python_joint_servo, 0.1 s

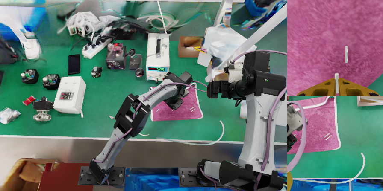R joints -13 78 98 -84 -6 -11, 277 -275 308, 46 0 -89, -1 -100 -1, 94. L joints -44 134 116 -65 -1 3, 346 -106 58, 10 -7 -99, -73 -68 -2, 2. Camera -86 35 887, 51 1 -86, 1 -100 0
right.servo_j([-0.226, 1.359, 1.712, -1.460, -0.111, -0.196])
right.gripper.move(0.094)
left.servo_j([-0.774, 2.338, 2.031, -1.143, -0.013, 0.051])
left.gripper.move(0.002)

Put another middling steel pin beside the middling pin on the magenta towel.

left.servo_j([-0.802, 2.423, 2.103, -1.163, -0.001, 0.022])
left.gripper.move(0.000)
